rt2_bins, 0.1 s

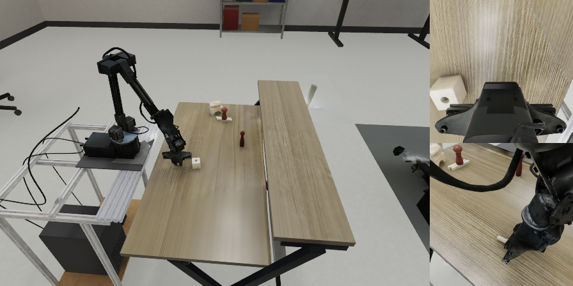R 206 -54 19, -1 21 -98, -100 -6 0, 7. Camera 399 -737 671, -7 77 -63, 100 8 -1

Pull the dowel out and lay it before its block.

0 128 128 128 128 128 128 255
